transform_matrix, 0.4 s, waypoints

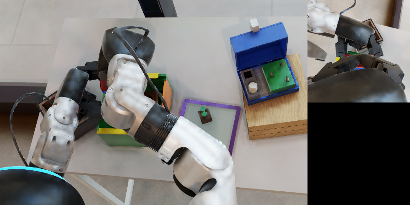R 357 90 184, -15 63 -76, 97 24 1, 0, tips -18 87 123, -17 91 119, -51 43 53. L 356 92 109, 23 -78 -58, 97 25 5, 19, tips 19 69 125, 15 90 124, 47 33 51. Camera 1 -199 854, 40 25 -88, 12 -97 -23
right matrix: -0.190 0.970 -0.154 0.357 0.737 0.244 0.631 0.090 0.649 0.007 -0.761 0.184; gripper: 0.000; thumb: -0.018 0.087 0.123; index: -0.017 0.091 0.119; middle: -0.051 0.043 0.053
left matrix: -0.106 0.967 0.233 0.356 0.569 0.251 -0.783 0.092 -0.815 0.049 -0.577 0.109; gripper: 0.019; thumb: 0.019 0.069 0.125; index: 0.015 0.090 0.124; middle: 0.047 0.033 0.051

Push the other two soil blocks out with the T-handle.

right matrix: -0.179 0.971 -0.158 0.357 0.739 0.238 0.630 0.089 0.649 -0.004 -0.761 0.169
left matrix: -0.090 0.968 0.233 0.357 0.563 0.243 -0.790 0.090 -0.822 0.060 -0.567 0.111; gripper: 0.000; index: 0.015 0.091 0.124
